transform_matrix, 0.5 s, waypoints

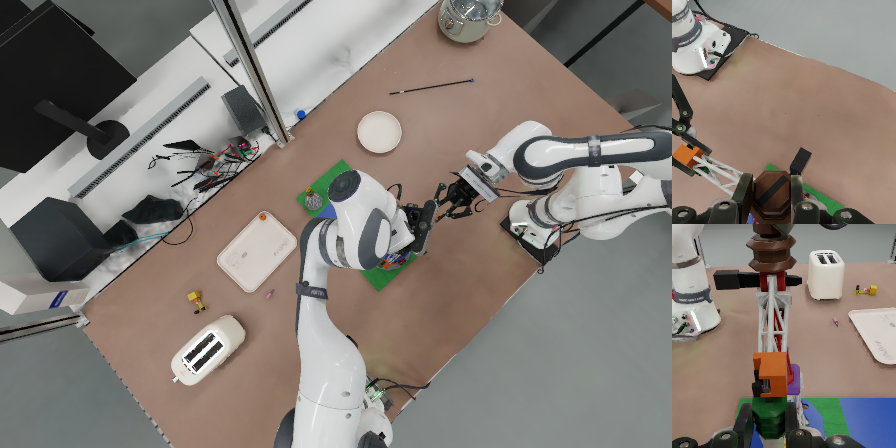R 305 -122 331, 0 87 -49, 100 1 1, 23. L 310 1 439, -55 -31 -78, -49 87 -1, 25. Camera 409 205 1181, 10 -9 -99, -68 -74 0
right matrix: -0.008 1.000 -0.002 0.305 0.485 0.006 0.874 -0.122 0.874 0.006 -0.485 0.331; gripper: 0.023
left matrix: -0.679 -0.489 -0.548 0.310 -0.375 0.872 -0.314 0.001 0.631 -0.008 -0.776 0.439; gripper: 0.025

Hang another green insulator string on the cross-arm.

right matrix: -0.007 1.000 -0.002 0.305 0.485 0.005 0.875 -0.123 0.875 0.005 -0.485 0.330; gripper: 0.057
left matrix: -0.680 -0.486 -0.549 0.310 -0.373 0.874 -0.312 0.001 0.631 -0.008 -0.776 0.439; gripper: 0.000
